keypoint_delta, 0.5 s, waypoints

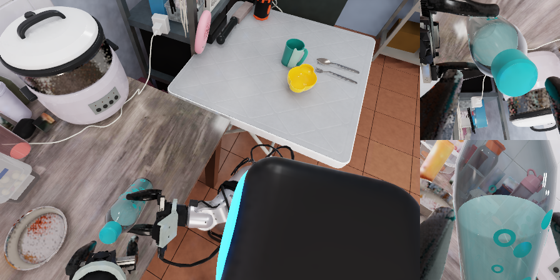R -183 511 89, -99 -13 2, 9 -61 79, 67. L -177 432 22, -22 77 59, -98 -19 -11, 59. Camera 697, 0 88 48, 100 0 0

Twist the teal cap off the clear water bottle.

R500503502504482535496530470 L497493498495492505494494509
